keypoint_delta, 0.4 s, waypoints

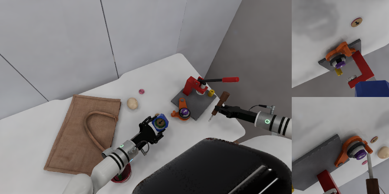R 298 603 304, -67 49 56, -74 -48 -48, 17. L 43 601 229, 65 33 69, -56 -41 72, 51. Camera 776, 0 86 51, 100 0 0

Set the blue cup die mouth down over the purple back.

R527526538536477537555506553 L500500500506504493495496507
